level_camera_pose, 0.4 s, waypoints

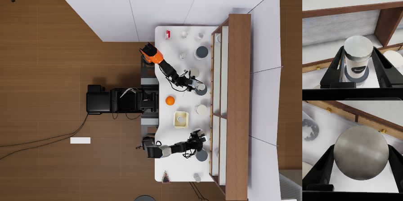R 374 1862 -301, 65 71 25, 36 0 -93, 77. L 344 1739 48, 94 21 -26, -26 -1 -96, 43. Camera 2001, 1 100 -3, 100 -1 0
R593966175565571525536500407077 L586935262594521474474499404043

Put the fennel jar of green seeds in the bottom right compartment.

R593965174570571511515500401064 L590926276596521481480500402028
